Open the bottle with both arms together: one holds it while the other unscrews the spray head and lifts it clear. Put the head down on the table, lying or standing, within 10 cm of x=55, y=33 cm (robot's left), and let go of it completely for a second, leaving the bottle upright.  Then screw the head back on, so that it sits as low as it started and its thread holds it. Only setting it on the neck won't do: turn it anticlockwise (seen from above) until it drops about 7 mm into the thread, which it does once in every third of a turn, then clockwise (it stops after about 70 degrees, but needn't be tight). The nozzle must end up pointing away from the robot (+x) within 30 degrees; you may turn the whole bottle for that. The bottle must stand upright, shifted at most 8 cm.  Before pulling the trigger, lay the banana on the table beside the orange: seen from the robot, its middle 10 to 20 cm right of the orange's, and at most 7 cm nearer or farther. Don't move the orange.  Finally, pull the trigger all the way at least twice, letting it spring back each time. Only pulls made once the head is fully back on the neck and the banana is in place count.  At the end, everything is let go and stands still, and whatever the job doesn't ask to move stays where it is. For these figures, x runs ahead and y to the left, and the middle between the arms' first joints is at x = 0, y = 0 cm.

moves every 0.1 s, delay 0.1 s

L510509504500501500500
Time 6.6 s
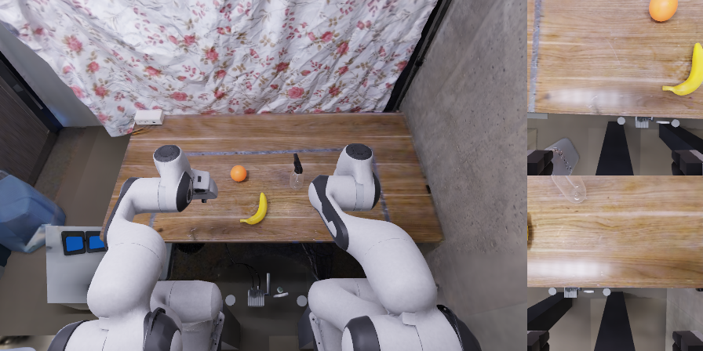C558 R560738372499600498600501500079e559651258 L432736372499600501600501503078e434651257

L521518509500503500500
L529525512500504500500
L527525513500503500500
L525522512500503500500
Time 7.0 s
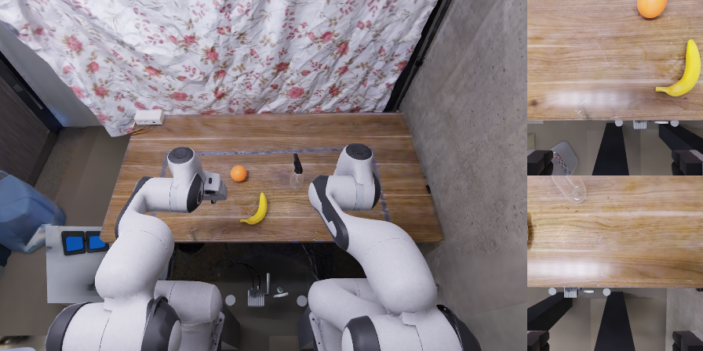C558 R560738372499600498600501500079e559651258 L440743376499600501600501498078e434648263

L515513507
L517514508500502499500
L520516510500502499500
L528525513500503499500
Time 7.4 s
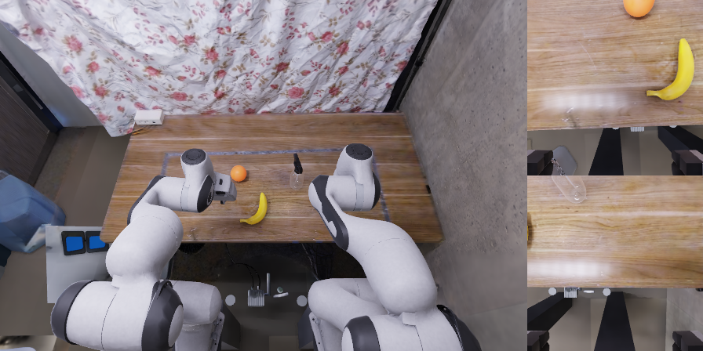C558 R560738372499600498600501500079e559651258 L449750379500600501600501494078e434646272

L518517509
L515513508500502500500
L519515508500503500500
L529524512499504500500
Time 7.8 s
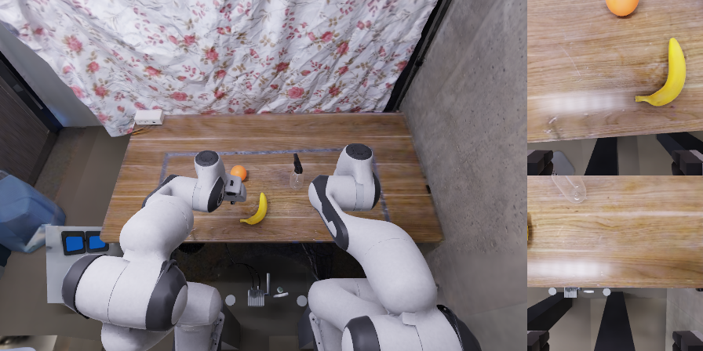C558 R560738372499600498600501500079e559651258 L456756382499600501600501491078e436644282

L518517509
L515513509500501500500
L519515509501503500500
L529525512500504500500
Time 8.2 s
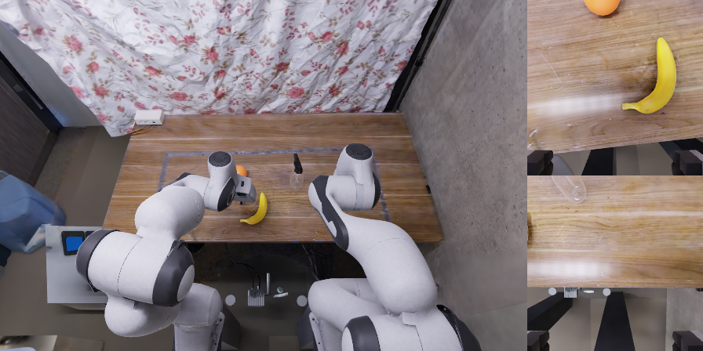C558 R560738372499600498600501500079e559651258 L464763386500600501599501487078e438644293

L518518509
L514513510500501500500
L518514509500503500500
L529524511500504500500
